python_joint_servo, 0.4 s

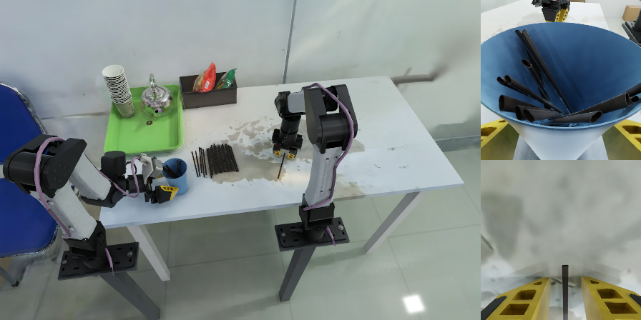R joints 3 103 61 -49 0 26, 299 -293 12, -1 0 -100, -40 -92 0, 26. L joints -18 94 11 50 58 26, 209 97 51, 17 -94 -29, -98 -19 4, 69. Camera -357 -40 851, 61 -9 -79, -13 -99 1
right.servo_j([0.051, 1.800, 1.070, -0.848, -0.007, 0.459])
right.gripper.move(0.026)
left.servo_j([-0.309, 1.647, 0.191, 0.877, 1.005, 0.462])
left.gripper.move(0.069)

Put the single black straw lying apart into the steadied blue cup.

right.servo_j([0.051, 1.801, 1.071, -0.850, -0.008, 0.456])
right.gripper.move(0.013)
left.gripper.move(0.065)
